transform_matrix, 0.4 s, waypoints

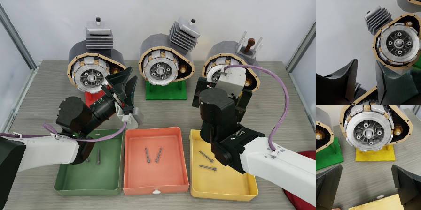R 424 -176 199, 93 -31 -20, -32 -95 -1, 85. L 450 79 247, 61 -76 23, -9 -35 -93, 31. Camera 4 0 709, 60 1 -80, 2 -100 0
right matrix: 0.185 -0.315 0.931 0.424 -0.075 -0.949 -0.306 -0.176 0.980 -0.013 -0.199 0.199; gripper: 0.085
left matrix: -0.785 -0.092 0.613 0.450 -0.550 -0.354 -0.757 0.079 0.286 -0.931 0.227 0.247; gripper: 0.031

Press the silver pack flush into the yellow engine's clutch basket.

right matrix: 0.201 -0.312 0.929 0.414 -0.063 -0.950 -0.306 -0.179 0.978 0.003 -0.210 0.198
left matrix: -0.785 -0.094 0.612 0.450 -0.549 -0.353 -0.758 0.078 0.287 -0.931 0.226 0.247; gripper: 0.032
